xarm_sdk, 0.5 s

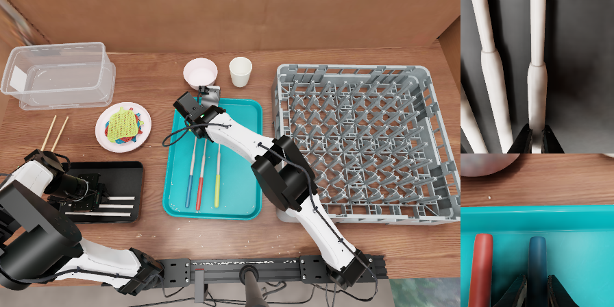R 491 86 21, 63 -11 -77, -11 -99 5, 13. L 211 415 22, -3 -21 -98, 100 -3 -2, 8. Camera 70 35 793, 33 0 -94, -2 -100 -1
right.set_servo_cartesian([490.7, 85.6, 20.7, 176.0, -39.5, -4.0])
right.set_gripper_position(116)
left.set_servo_cartesian([210.9, 414.5, 21.6, -178.6, 12.4, 88.9])
left.set_gripper_position(75)

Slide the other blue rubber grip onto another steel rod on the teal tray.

right.set_servo_cartesian([472.8, 74.2, 83.0, 171.1, -46.8, 4.5])
right.set_gripper_position(0)
left.set_servo_cartesian([240.1, 394.0, 92.0, -181.5, 10.9, 85.1])
left.set_gripper_position(0)
